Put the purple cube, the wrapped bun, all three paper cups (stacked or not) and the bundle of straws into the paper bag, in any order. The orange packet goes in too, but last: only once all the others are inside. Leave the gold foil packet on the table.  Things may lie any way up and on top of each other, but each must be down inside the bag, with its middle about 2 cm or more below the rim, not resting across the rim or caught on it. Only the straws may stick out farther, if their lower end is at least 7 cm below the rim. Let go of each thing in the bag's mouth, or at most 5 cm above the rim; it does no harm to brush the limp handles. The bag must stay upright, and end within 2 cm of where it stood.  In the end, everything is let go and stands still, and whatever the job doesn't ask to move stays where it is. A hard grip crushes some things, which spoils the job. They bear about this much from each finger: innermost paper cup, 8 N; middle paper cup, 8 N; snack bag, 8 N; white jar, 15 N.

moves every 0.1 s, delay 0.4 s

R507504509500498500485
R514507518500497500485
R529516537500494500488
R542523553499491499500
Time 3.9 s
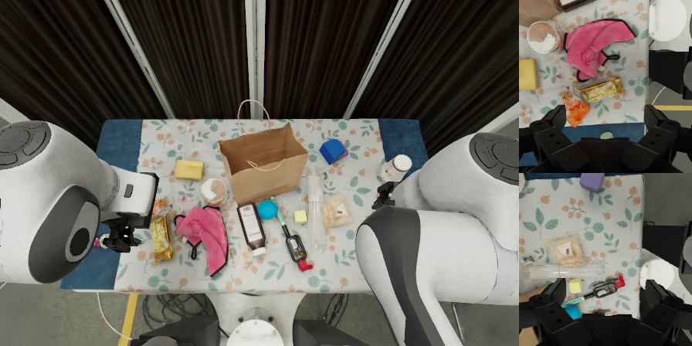C567 R562644279499600499495498400085e555557163 L436644284500600498496498400085e430558167

R554530566498488499500
R559534574497487499500
R562537579496487498500
R562537581496486498500
R562538582496486498500
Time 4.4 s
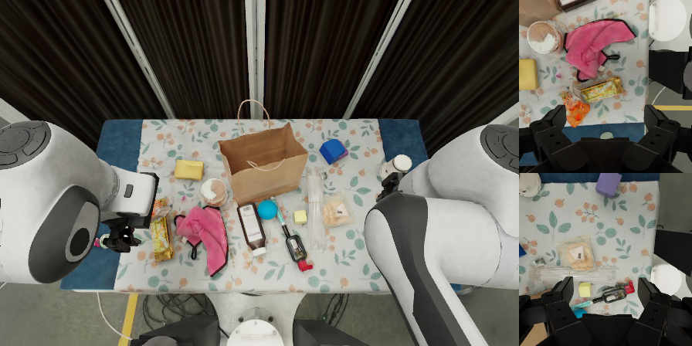C567 R568646288499600503500503400070e556554171 L436644284500600498496498400085e430558167

R561538583497486498500
R557544581497486499500
R554550579498486500500
R546560569498490501500
R540568561499493501500
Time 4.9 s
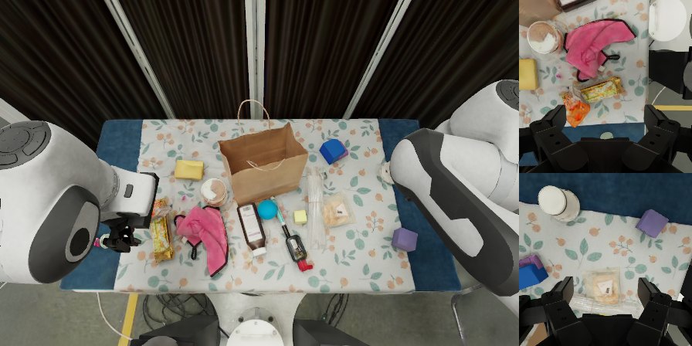C567 R589657313500600502515502401070e561550204 L436644284500600498496498400085e430558167

R527567544499496501500
R517563530
R508546519
R503531513
R501515511
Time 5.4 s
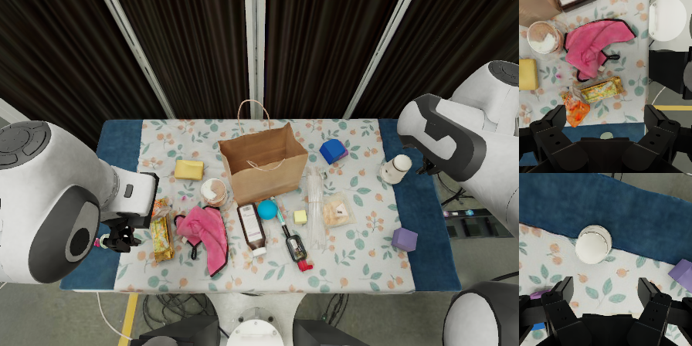C567 R606674335501600501527500404070e566558234 L436644284500600498496498400085e430558167

R500505509
R501502508
R500502507
R500503506
R500503505
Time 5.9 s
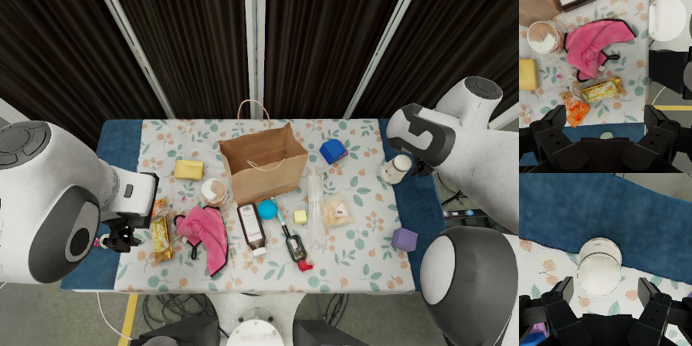C567 R609689339501600499528499404070e568566246 L436644284500600498496498400085e430558167

R500504505
R501504504
R501503503
R500502501
hold
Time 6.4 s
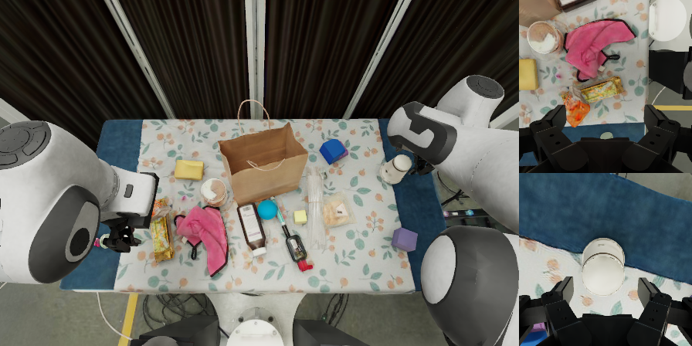C567 R609689340500600500529500404070e568566246 L436644284500600498496498400085e430558167

hold
hold
hold
hold
hold
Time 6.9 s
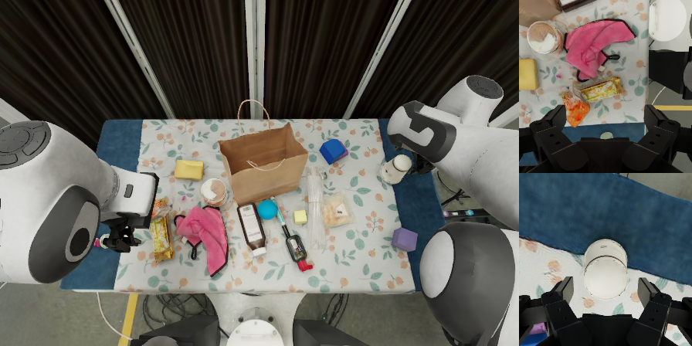C567 R609690341500600500529500404070e569567248 L436644284500600498496498400085e430558167

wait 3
R501501499
R502504500
R502509500
R501513500
R501517500
R501519500
R501517500500500500486
R501514500500500500486
R501511501500500500489
R501509501
R500508502
R500509502
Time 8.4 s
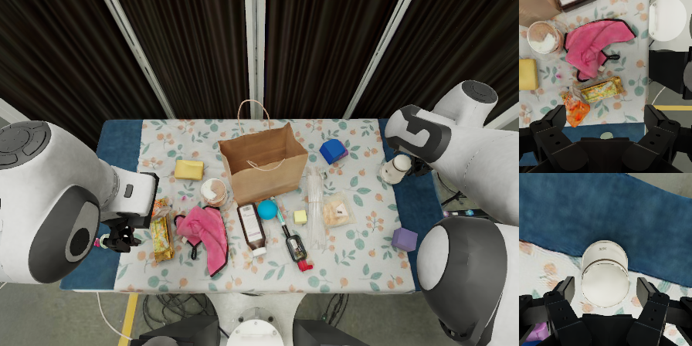C567 R610694341500600500529500404062e569569249 L436644284500600498496498400085e430558167

R501510502
R501511502
R501509502
R501509501
R501509501
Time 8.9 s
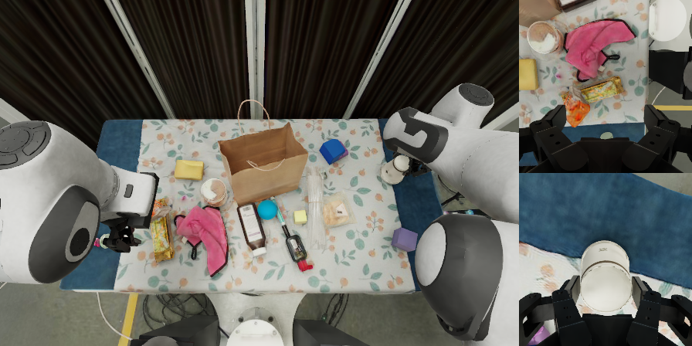C567 R609696341500600499529499404056e569570250 L436644284500600498496498400085e430558167

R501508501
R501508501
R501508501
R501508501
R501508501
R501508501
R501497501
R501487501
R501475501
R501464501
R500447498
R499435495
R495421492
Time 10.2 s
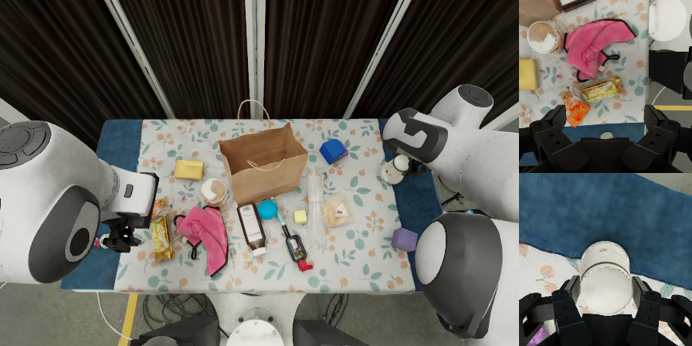C567 R610697341499600500529500404056e569569250 L436644284500600498496498400085e430558167

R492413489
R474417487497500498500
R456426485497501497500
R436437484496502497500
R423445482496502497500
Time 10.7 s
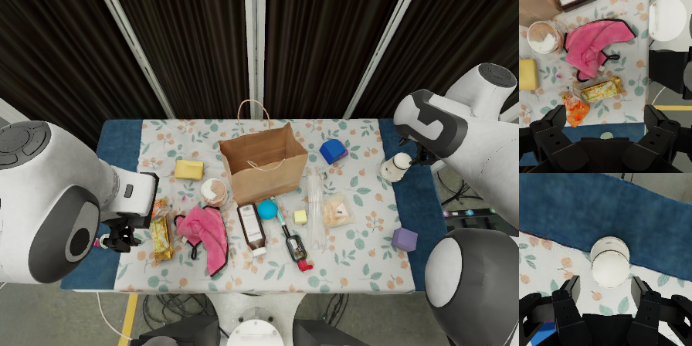C567 R609680344498600503530503405056e568565244 L436644284500600498496498400085e430558167

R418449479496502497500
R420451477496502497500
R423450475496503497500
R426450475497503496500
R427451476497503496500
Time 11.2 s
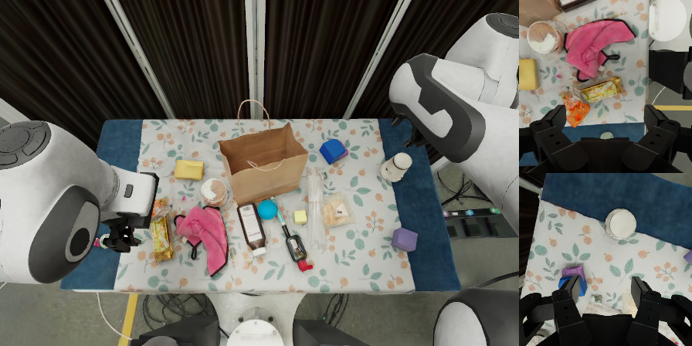C567 R589655345497600503531504405056e563557232 L436644284500600498496498400085e430558167

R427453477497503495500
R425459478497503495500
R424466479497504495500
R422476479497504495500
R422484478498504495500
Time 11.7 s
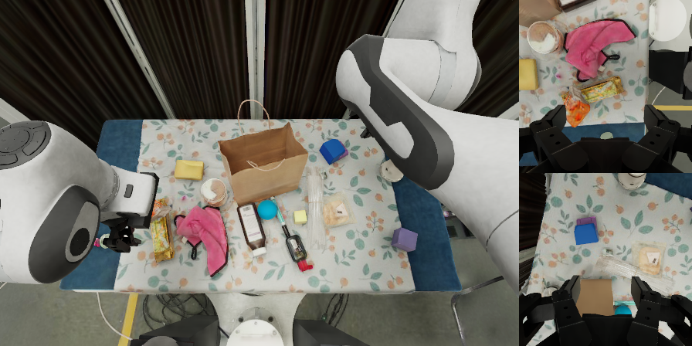C567 R556638342496600502532504405056e557553222 L436644284500600498496498400085e430558167

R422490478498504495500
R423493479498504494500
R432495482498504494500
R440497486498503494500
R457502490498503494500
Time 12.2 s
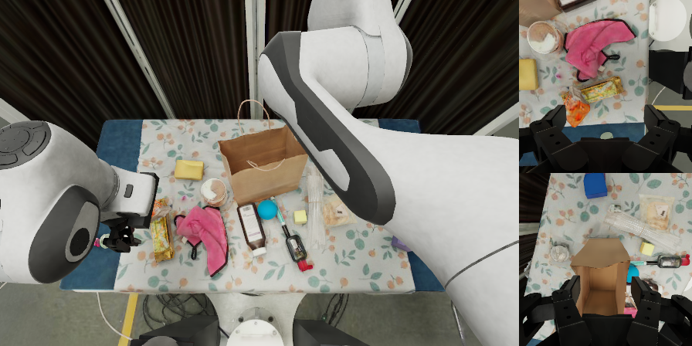C567 R522629336495600502532503405056e552552219 L436644284500600498496498400085e430558167

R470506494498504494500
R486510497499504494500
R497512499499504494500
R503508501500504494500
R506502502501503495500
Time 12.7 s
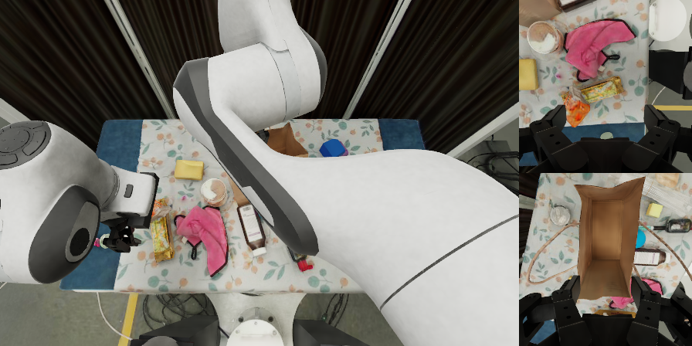C567 R494630330495600501532502405056e547553220 L436644284500600498496498400085e430558167

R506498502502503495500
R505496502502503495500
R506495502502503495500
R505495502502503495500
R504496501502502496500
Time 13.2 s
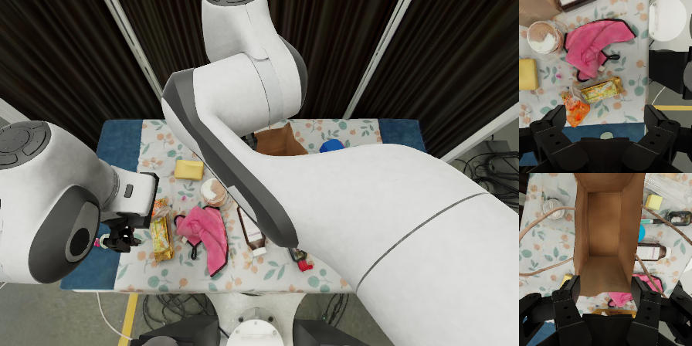C567 R490634329496600498532499405056e545554223 L436644284500600498496498400085e430558167

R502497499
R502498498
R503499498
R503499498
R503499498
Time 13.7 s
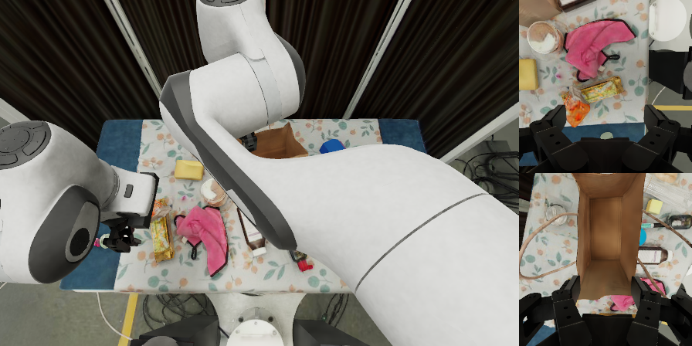C567 R491633330499600500530501405056e545554223 L436644284500600498496498400085e430558167

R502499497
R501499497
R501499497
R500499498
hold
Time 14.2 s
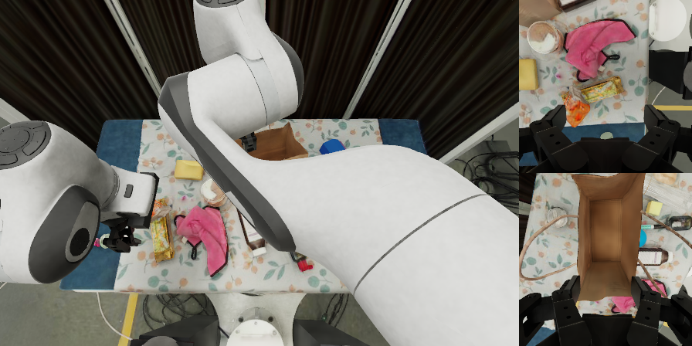C567 R491633330500600501529501404056e545554223 L436644284500600498496498400085e430558167

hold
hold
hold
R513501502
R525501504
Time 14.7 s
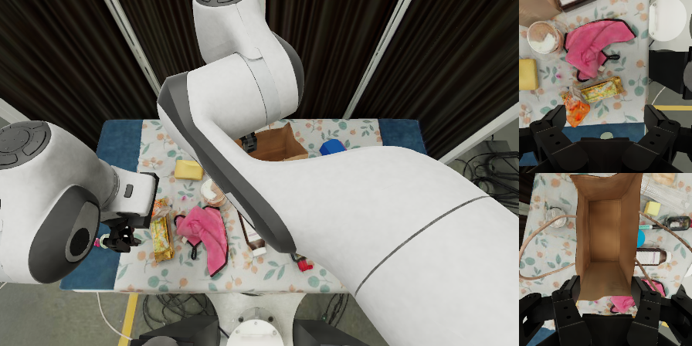C567 R491633329501600500529500404056e545554223 L436644284500600498496498400085e430558167

R550501508
R570501511
R587501512
R594501512
R594503511
R591504510
R587512509500499502514
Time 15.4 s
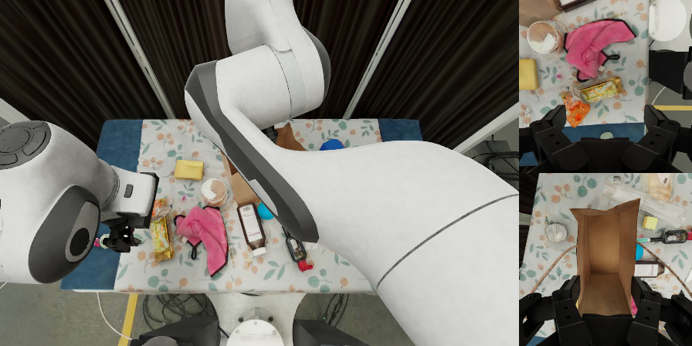C567 R505633333501600500528500404056e548553222 L436644284500600498496498400085e430558167

R585519509500499502514
R582531508501498503512
R579541509502498503500
R576551510502498503500
R574556510502498503500
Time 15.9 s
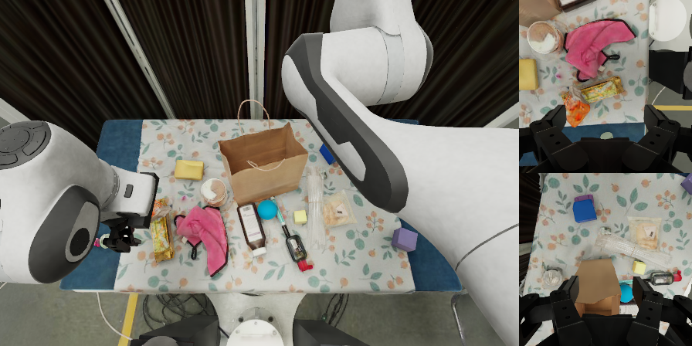C567 R542633338502600499527498404063e554553221 L436644284500600498496498400085e430558167

R572559511502498503500
R572560512502499503500
R571562512503499503500
R570565513503499503500
R562570512503499503500
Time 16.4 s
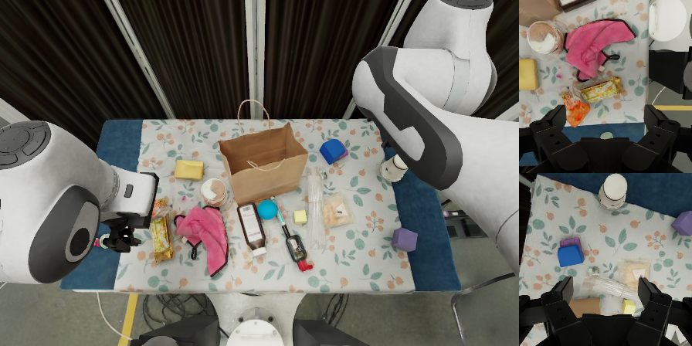C567 R575646339503600498528497404070e559554225 L436644284500600498496498400085e430558167

R554574512503499503500
R537570513503499502500
R522564514503499502500
R510548515503499502500
R503534515504499502500
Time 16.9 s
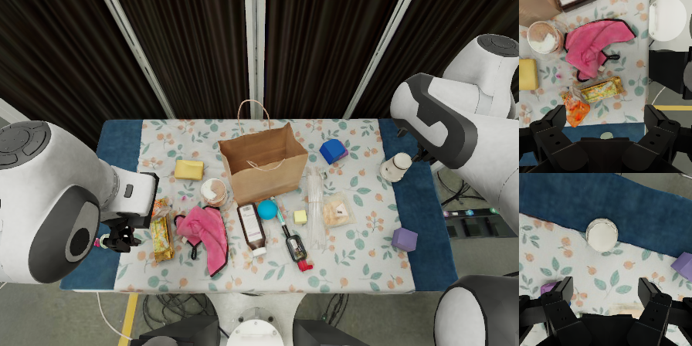C567 R602668339502600497528497404070e565559236 L436644284500600498496498400085e430558167

R502519514504500502500
R501509513504500502500
R501505512504500502500
R501504511504500502500
R501505510504500502500
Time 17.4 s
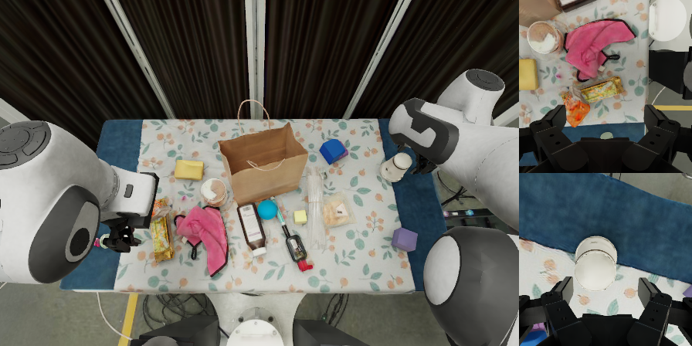C567 R609688340502600496528496404070e569566246 L436644284500600498496498400085e430558167

R500505509504500502500
R501506508503500502500
R501505505
R502504503
R501501502
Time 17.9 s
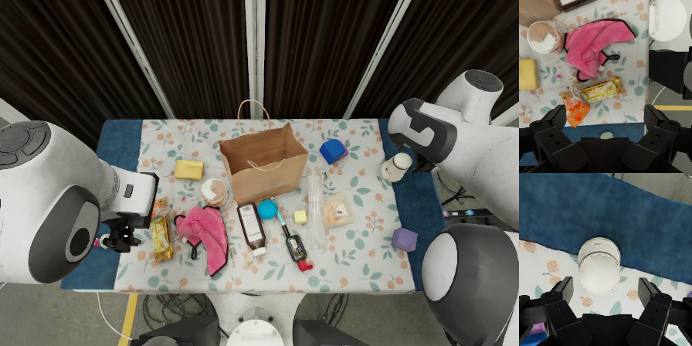C567 R609688341501600498528497404070e569567247 L436644284500600498496498400085e430558167

hold
hold
hold
hold
hold
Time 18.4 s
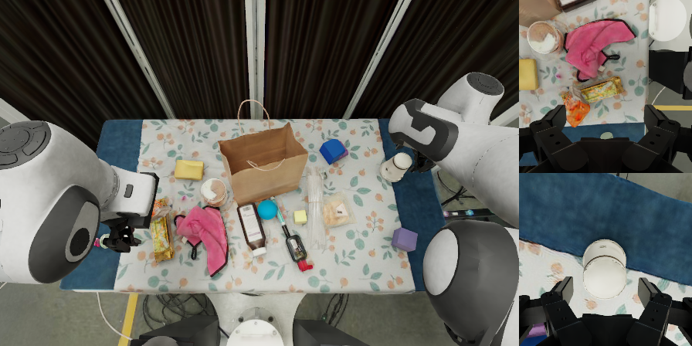C567 R610690343500600500528500404070e570568248 L436644284500600498496498400085e430558167

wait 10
R500503499
R501507499
R501511499
R501516499
R501519499
R502520500
R502517502501499499494
R502514503501499499494
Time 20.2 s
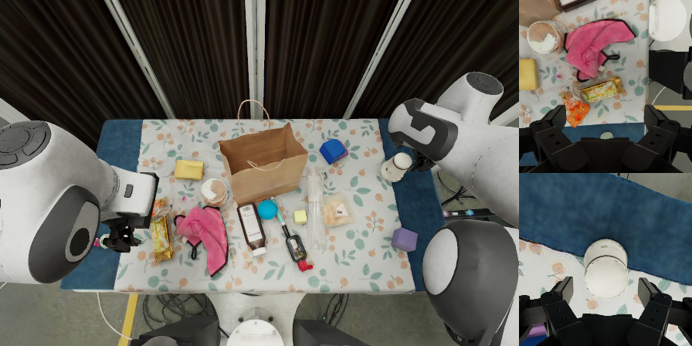C567 R610690343500600500529500404070e570568248 L436644284500600498496498400085e430558167

R502510503502499500487
R501508503502499500492
R501507504502499500494
R501508503
R501510503
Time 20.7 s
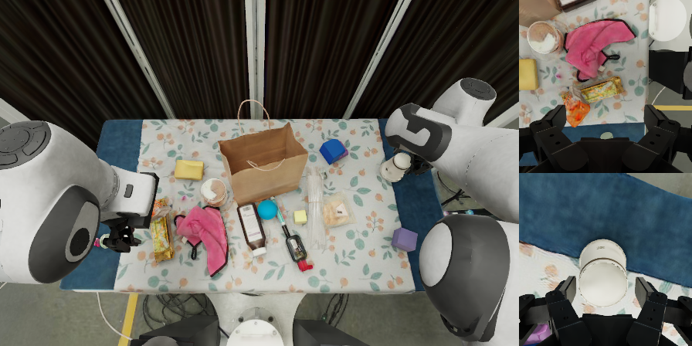C567 R610694342500600498528498404063e570570250 L436644284500600498496498400085e430558167

R501511503
R501513503
R501513503
R501511503
R501509503
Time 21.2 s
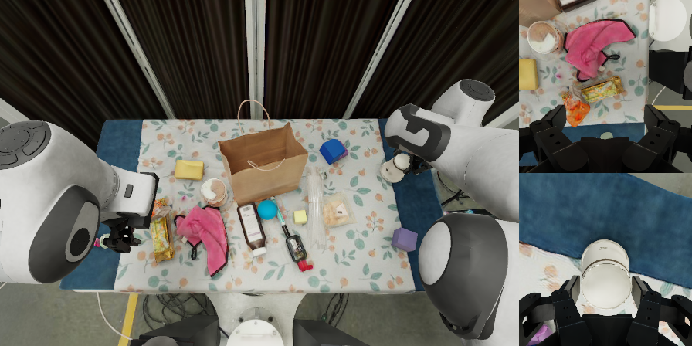C567 R610695342500600498529499404056e570570250 L436644284500600498496498400085e430558167

R501507503
R501507503
R501507503
R501507502
R501506502
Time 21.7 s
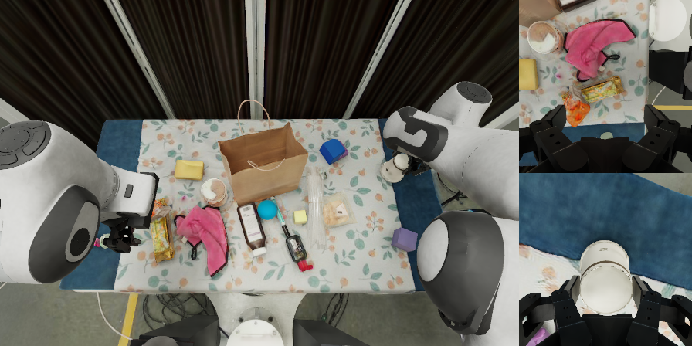C567 R610697342500600499529499404056e570571251 L436644284500600498496498400085e430558167

R501506502
R501506502
R500507501
R500509501
R500509501
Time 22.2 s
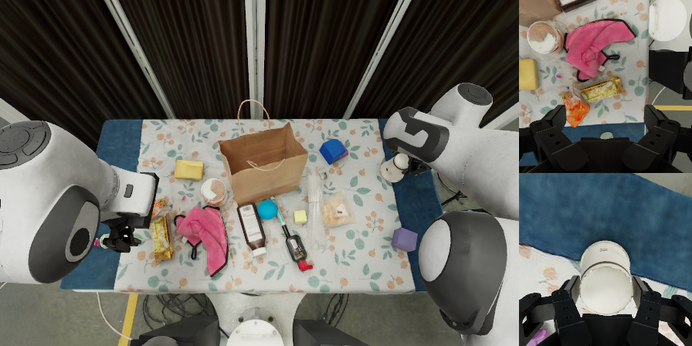C567 R610697342499600500529500404056e571571251 L436644284500600498496498400085e430558167

R500508501
R500508501
R500508501
R500508501
R500508501
R500508501
R500508501
R500501501
R500495501
R500489501
R500483501
R500477501
R500471500
R500462499
R499455497
R499450495
R500448494
R501457493497500499500
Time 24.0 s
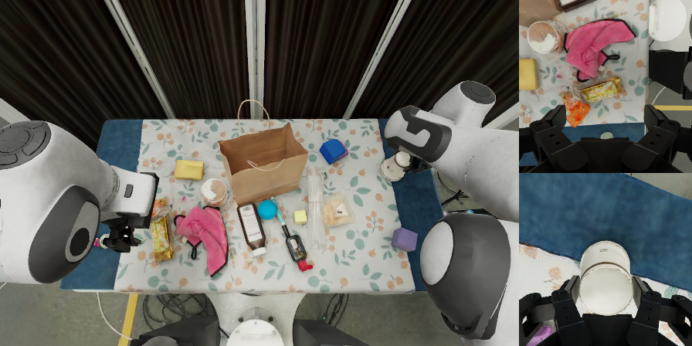C567 R610695344500600502529502404056e571570250 L436644284500600498496498400085e430558167

R502466492496500499500
R503479491496500498500
R504487491496500498500
R505491492496500498500
R504492491495500498500
